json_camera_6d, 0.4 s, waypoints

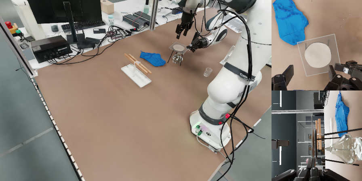R 410 -334 1176, -87 34 -37, -7 65 76, 3. L 326 -387 1083, -7 66 75, 77 -44 46, 73. Camera 774, 7 -65 -76
{"right": {"position": [0.410, -0.334, 1.176], "rotation": [-0.497, -0.678, 0.542, -0.065, 0.652, 0.756], "gripper": 0.003}, "left": {"position": [0.326, -0.387, 1.083], "rotation": [-0.637, -0.608, 0.474, 0.768, -0.444, 0.462], "gripper": 0.073}}

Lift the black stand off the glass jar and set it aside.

{"right": {"position": [0.468, -0.392, 1.166], "rotation": [-0.497, -0.678, 0.541, -0.062, 0.650, 0.758], "gripper": 0.000}, "left": {"position": [0.326, -0.387, 1.083], "rotation": [-0.636, -0.609, 0.473, 0.768, -0.443, 0.462], "gripper": 0.073}}
